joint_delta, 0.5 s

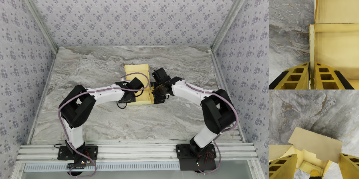R joints 32 93 58 -31 -2 110, 312 -106 66, 32 24 -91, -92 -15 -37, 68. L joints -49 107 68 -34 -19 -46, 305 59 33, 41 4 -91, 5 -100 -2, 6. Camera -186 15 942, 52 -1 -86, -1 -100 0

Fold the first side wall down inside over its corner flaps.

R508506519488506513499 L500500500501500500494
